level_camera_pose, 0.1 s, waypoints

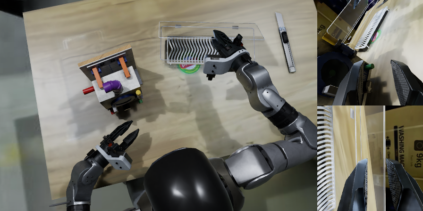R 153 792 324, -47 38 80, 2 -90 44, 20. L -68 842 79, 69 15 70, 43 70 -57, 31. Camera 931, 0 99 17, 100 0 0
R538698331453538580502410544020 L483710270569515570543570443031

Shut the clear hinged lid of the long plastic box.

R537702325453525584501404529017 L483711270570515570543569442031
